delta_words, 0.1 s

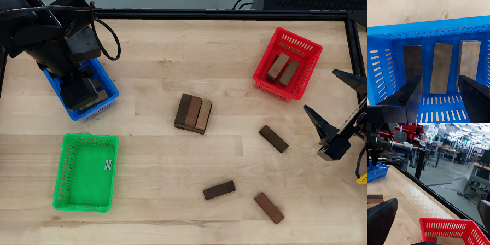R 270 534 219, -75 4 66, 63 -22 74, 80. L -214 644 291, 10 99 6, 48 0 -88, 37. Camera 708, 3 96 29, 100 -3 0

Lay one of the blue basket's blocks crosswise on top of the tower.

R right 0 tipaway 0 L down 22 near 3 tipnear 1 cw 4 tipleft 2 close 7
